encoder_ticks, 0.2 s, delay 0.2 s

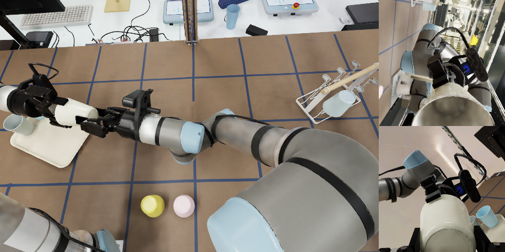R joints 123 -50 100 -229 -47 39, 447 282 309, 26 96 0, 74 -20 -64, 62. L joints -55 -118 -87 -156 51 75, 458 324 306, -26 -97 0, 25 -6 97, 77. Camera 181 -22 795, 42 4 -91, -2 -100 -5
3447,1483,3185,-562,1513,2494,62,1426,710,1062,274,2627,2906,77

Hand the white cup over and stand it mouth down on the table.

3444,1485,3182,-563,1521,2495,21,1426,711,1062,275,2627,2905,88
